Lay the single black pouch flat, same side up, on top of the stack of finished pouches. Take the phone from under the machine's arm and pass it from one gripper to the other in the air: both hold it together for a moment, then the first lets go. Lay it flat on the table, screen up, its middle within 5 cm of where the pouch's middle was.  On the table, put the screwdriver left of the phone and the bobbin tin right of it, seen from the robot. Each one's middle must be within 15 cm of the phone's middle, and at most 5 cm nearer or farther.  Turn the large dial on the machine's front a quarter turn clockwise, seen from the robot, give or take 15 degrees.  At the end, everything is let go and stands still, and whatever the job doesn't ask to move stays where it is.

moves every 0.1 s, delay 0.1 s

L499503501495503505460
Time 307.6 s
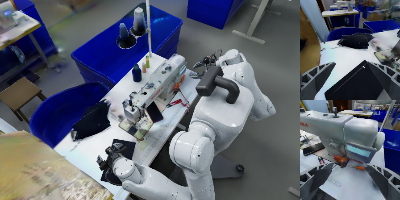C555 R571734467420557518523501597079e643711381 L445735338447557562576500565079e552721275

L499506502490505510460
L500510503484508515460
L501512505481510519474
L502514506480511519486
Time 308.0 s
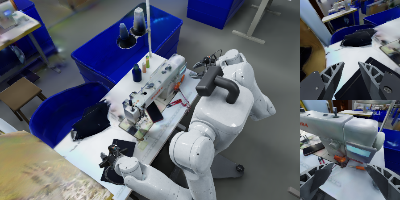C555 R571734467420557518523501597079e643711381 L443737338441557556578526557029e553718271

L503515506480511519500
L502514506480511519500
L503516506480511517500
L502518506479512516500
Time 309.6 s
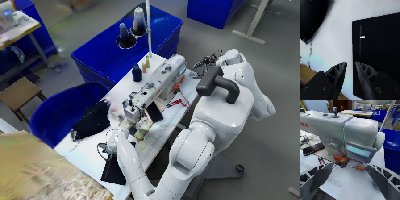C555 R571734467420557518523501597079e643711381 L442764344464593509591537481020e504711270

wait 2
L500502499
L501504499500500499500
L501506499
L501506499500499498500
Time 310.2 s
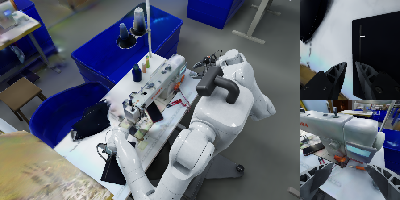C555 R571734467420557518523501597079e643711381 L441765344465593509591536480020e504711270

L501506499
L500504500
L500503500500500499500
L501504500
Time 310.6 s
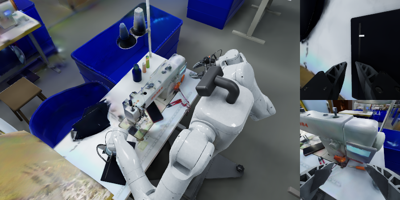C555 R571734467420557518523501597079e643711381 L442767343466594508592535481020e505711271

L500504500
L500505501
L501505500
L502506500
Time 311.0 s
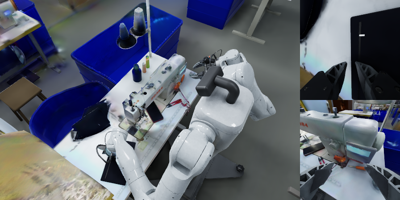C555 R571734467420557518523501597079e643711381 L441768343467594508592534481020e505712271

L501506500
L501506500
L500500500
L500500500
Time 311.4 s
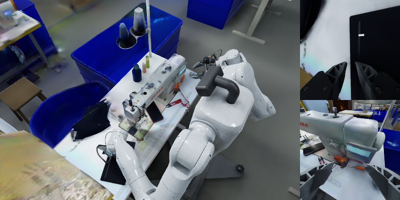C555 R571734467420557518523501597079e643711381 L441769343466594509592535481020e505712271

hold
hold
hold
hold
L500502500500500500480
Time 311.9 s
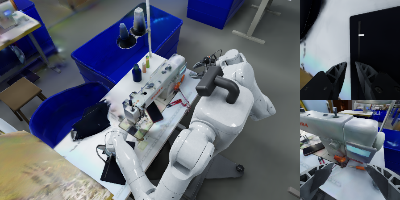C555 R571734467420557518523501597079e643711381 L441769343467594508592534481020e505712272

L500503500500500500480
L501503500500500500492
L501502500500500500492
L502501500500500500492
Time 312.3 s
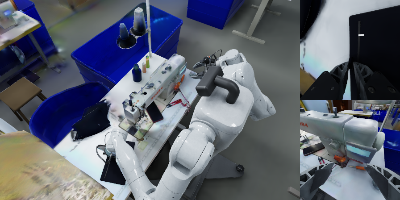C555 R571734467420557518523501597079e643711381 L441770343466594508592535481009e505712272

hold
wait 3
L501489502501501503492
L500477503502502507492
L498460505503503513492
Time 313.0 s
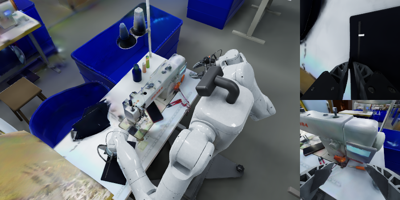C555 R571734467420557518523501597079e643711381 L442768344464593510591537481009e506712270

L498452506503503515492
L496450512503505515492
L493452517504506515492
L486461528504507512492e493506513
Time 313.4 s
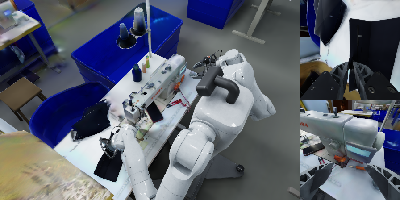C555 R571734467420557518523501597079e643711381 L441750347448584516581554478009e505709267

L481469536503508509492e487511525
L478476541503508506492
L476479542502508506492
L475481542502508505492
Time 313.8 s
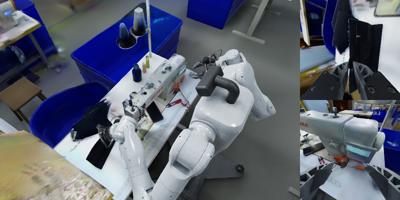C555 R571734467420557518523501597079e643711381 L434740361441577525572564471009e501711275

L475480542502508505492
L474482541502509505492
L474484543502511505492
L473490541501514503492
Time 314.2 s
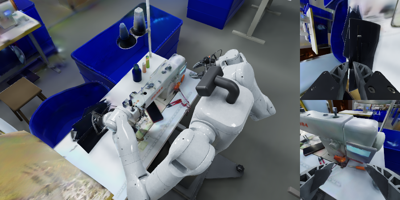C555 R571734467420557518523501597079e643711381 L425734379441573535563568464009e493712288

L472494541501516503492
L470502536501513502492
L471510532500510500492
L474517525499505499492
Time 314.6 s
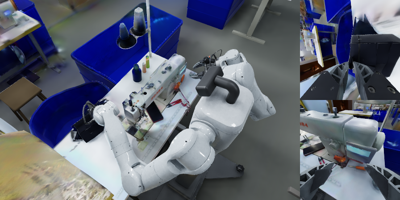C555 R571734467420557518523501597079e643711381 L415735395448571548552570452009e488711299

L476520521498502499492
L480523517497501498492
L482524513498500498492
L486524510498499498492
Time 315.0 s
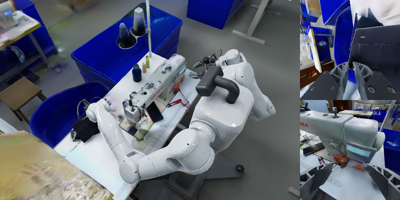C555 R571734467420557518523501597079e643711381 L407744404452574548552567448009e485708309

L489524507497499498492
L491523506498500498492
L492522504498500498492
L494518502
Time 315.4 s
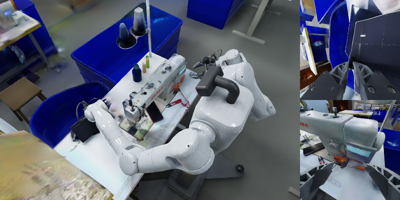C555 R571734467420557518523501597079e643711381 L404755407455577545555564446009e484707316

L495512503499500500492
L496504502
L497498501
L497496500
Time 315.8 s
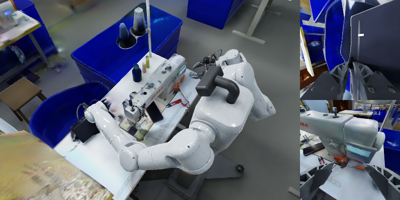C555 R571734467420557518523501597079e643711381 L403761407456579543556562445009e485707319

L497496500
L497496500
L497497500
L498497500
L498498500
L498499500
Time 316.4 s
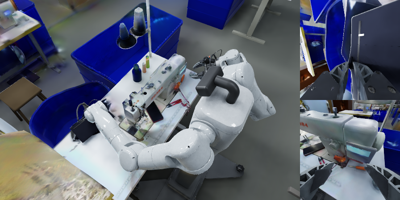C555 R571734467420557518523501597079e643711381 L403760408456578544555562445009e484706319

L499499500
hold
hold
hold
L500498500500500500532
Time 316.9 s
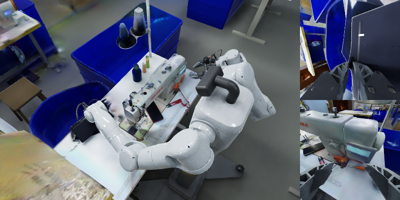C555 R571734467420557518523501597079e643711381 L402760408455578544555562445009e484706319

L500496500500500500532
L500492500500500500523
L500489499500500500506
L505481495
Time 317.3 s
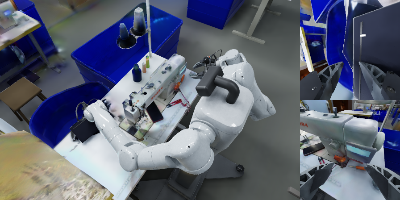C555 R571734467420557518523501597079e643711381 L403758407456578544555562445039e484706319

L510475491
L507484494
L503495499
L501502499
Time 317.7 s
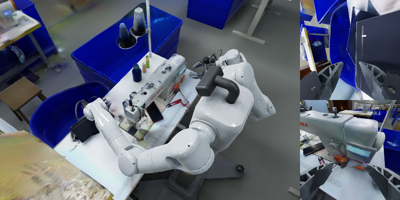C555 R571734467420557518523501597079e643711381 L405750405455578544555563445039e484707315

L501502499
L501502499
hold
hold
hold
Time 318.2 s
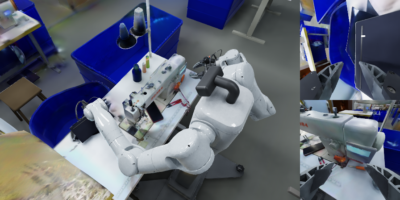C555 R571734467420557518523501597079e642711381 L405751405455578544555563445039e484707314

hold
R495503497502501498478 L508498493503495496539
R490506494505503495478 L516496486507491493539
R483509487507503493488 L524493479511487490525
R479510484508504492500 L530493474513484488507
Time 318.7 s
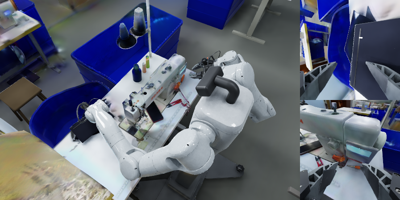C555 R568736466424560524527495596058e641711377 L409749401457578545565562455074e487710310

R478509482510504495500 L532492472514483488500
R478507482512503498500 L532492472515483487500
R482506483511503502500 L532491471515483487500
R484504484511502505500 L532492470514483487500
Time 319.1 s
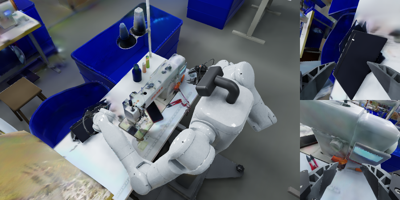C555 R561739461430560539532477592058e637710365 L422746390459576551583553486078e498718299

R488504486511502506500 L537492469514485487500
R489503487510501506500 L540492468515486488500
R491502489510501507500 L542493467514491490500
R493503490510501508500e499484480 L544494468513495491500
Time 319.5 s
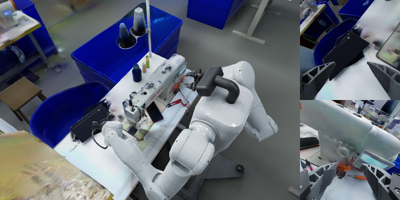C555 R555739457426545550536463586058e632707351 L437742378462572558592537514078e515724289

R494505490510502507500e505484486 L545496468511501494500e561503481
R494506488509501507500 L546498469510506497500e560497480
R491504490509501507500 L546500470508512500500
R490504493510502507500e502496498 L547502471506516503500
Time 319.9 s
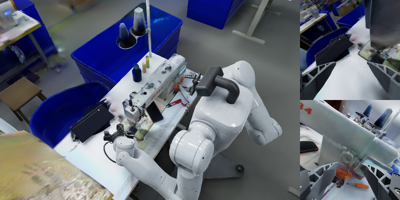C555 R552739454423527558542454578058e631702346 L456740366471563572595528514078e538725280

R488503498506502505500e508500506 L544504473504520506500
R488506500502501502500 L541505476502522507500
R488501505501502501500 L538505478502523508500
R489500506500503501500e504506510 L538505480502523509500e509474466
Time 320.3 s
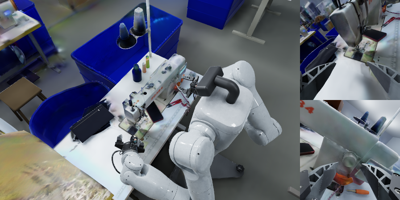C555 R548740454424518562547450573058e631702346 L475740357490556582592537486078e551718270

R490499506e508505512 L538506480501522509500e504471464
R488500504500501500500 L540507479501524508500
R491500505 L531506483501519506500
R493499504 L521505487501513505500e496479479
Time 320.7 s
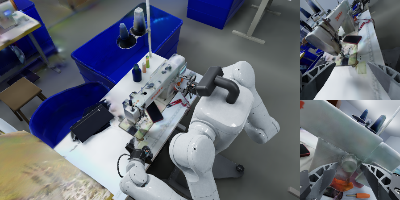C555 R544740456426518565550450571058e632705349 L490741350511553584576550459078e553708258

R497500502e505501506 L511503494500506502500e495484484
Re506499505 L505504496
R499501498
R500501499
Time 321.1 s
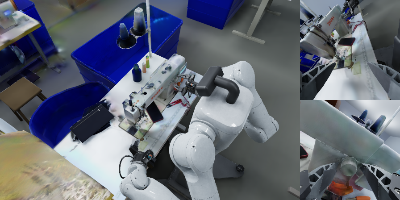C555 R543739457426517565550450571058e632706351 L494742347516553583571552453078e552704254

hold
hold
R500501500500501500475
R500501500500501500475
R500501500500500500486
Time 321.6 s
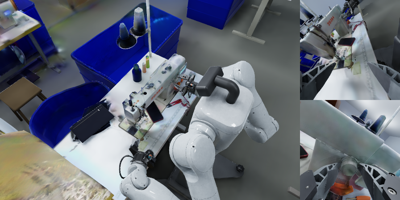C555 R543739457426518565550450570045e632706351 L494742347516553583571552453078e553704254

R500500500500500500491
R500500500500500500491
R500500500500500500492
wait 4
R500500500492500505490
R500501500485500510490
R500501500477500516490
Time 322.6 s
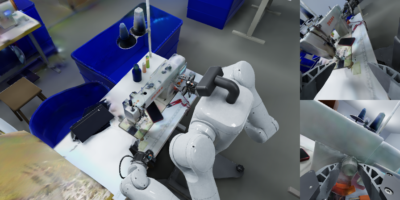C555 R543740457425518564553459574042e632706351 L494742347516553583571552453078e553704254

R500501500470500521490
R500500500467500523490e501506509
R500501500466499524490e500507510
R500501500466499524490
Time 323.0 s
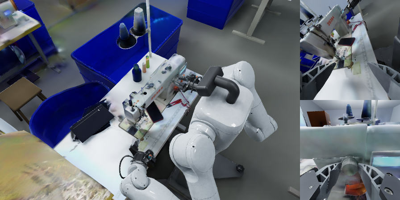C555 R543740457419520555558514580042e632708353 L494742347516553583571552453078e553704254

R500500500465499524490
R499500500466499524490
R499500499468500523490
R499500499475500518490
